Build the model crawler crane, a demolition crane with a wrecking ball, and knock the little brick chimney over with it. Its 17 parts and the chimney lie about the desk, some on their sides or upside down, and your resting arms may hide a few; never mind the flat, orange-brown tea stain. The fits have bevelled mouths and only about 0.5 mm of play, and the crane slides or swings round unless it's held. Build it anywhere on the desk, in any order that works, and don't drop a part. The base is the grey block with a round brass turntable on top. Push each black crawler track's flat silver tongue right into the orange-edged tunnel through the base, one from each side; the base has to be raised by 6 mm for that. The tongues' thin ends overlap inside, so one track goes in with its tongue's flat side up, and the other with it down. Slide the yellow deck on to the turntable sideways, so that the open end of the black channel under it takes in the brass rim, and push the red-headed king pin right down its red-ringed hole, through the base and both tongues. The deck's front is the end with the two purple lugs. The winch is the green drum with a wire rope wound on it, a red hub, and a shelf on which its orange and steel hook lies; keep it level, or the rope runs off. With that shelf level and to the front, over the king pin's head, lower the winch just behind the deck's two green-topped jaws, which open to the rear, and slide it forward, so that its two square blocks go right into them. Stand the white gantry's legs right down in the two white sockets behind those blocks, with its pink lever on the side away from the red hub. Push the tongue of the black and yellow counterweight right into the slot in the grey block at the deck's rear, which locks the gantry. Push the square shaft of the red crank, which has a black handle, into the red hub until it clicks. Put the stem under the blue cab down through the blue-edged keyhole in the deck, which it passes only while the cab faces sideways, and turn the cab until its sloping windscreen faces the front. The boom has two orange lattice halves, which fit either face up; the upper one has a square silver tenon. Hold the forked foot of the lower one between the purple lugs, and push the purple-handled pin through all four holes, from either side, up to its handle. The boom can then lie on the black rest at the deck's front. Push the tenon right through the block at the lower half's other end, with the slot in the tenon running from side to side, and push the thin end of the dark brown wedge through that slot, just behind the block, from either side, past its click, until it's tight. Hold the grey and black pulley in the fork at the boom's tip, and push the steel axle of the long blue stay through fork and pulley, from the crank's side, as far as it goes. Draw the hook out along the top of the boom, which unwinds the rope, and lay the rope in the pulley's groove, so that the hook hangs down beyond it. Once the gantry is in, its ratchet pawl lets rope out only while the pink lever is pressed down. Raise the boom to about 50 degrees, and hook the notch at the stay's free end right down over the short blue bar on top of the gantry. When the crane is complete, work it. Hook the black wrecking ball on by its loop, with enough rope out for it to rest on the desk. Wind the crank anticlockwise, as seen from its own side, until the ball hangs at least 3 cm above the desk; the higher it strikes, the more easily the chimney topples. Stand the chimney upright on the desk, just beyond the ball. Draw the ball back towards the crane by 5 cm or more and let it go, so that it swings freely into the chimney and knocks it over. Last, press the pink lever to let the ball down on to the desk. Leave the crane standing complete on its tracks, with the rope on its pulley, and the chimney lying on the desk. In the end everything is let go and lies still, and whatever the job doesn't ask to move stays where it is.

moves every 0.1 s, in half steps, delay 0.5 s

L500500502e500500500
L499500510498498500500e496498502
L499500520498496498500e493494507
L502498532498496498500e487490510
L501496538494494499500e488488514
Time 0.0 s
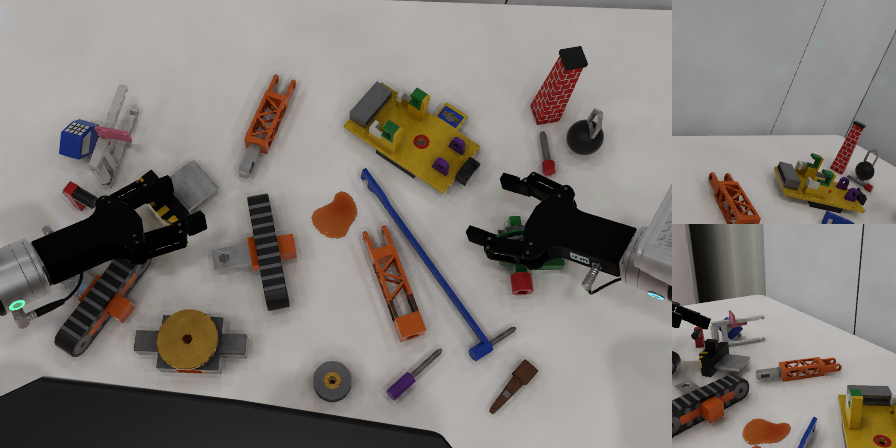C568 R537667324424542550555500584064e562604261 L460662324581525554559463429064e421604255

L498494551494490497500e490486515
L507496554494492497500e478482519
L505492558490492497500e476478521
L502490564488490498500e479476523
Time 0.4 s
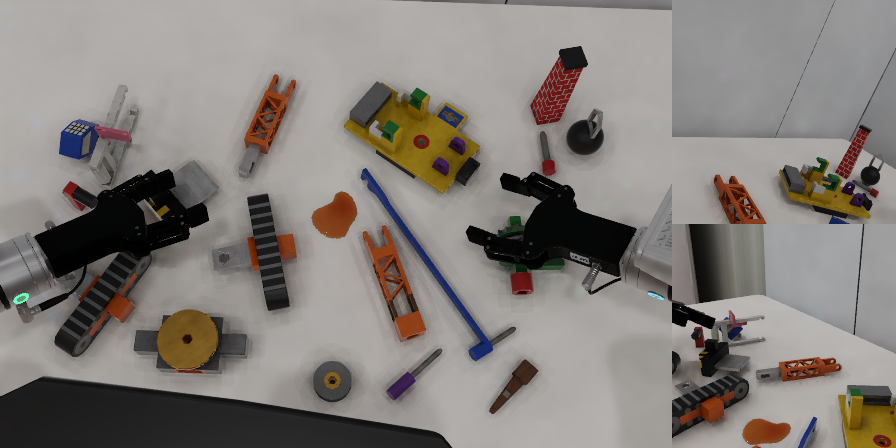C568 R537667324424542550555500584064e562604261 L461662326580525555560461430064e420603256

L512488563487488496500e475472523
L518486560485488496500e465466523
L523488554483490496500e451458524
L537492540479494497500e420448518
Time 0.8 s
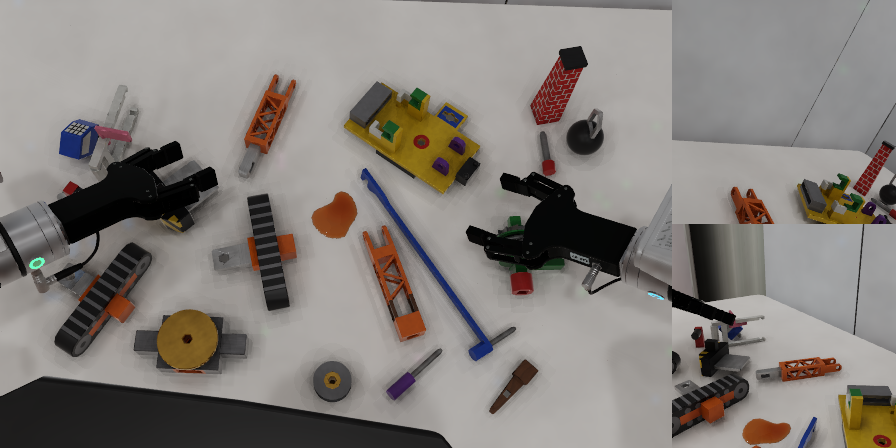C568 R537667324424542550555500584064e562604261 L461661338577527559564454438064e418600260

L546496532473496497500e393440513
L554492530469494498500e373438504
L567486520465496496500e360442491
L584476508463498495500e352448478
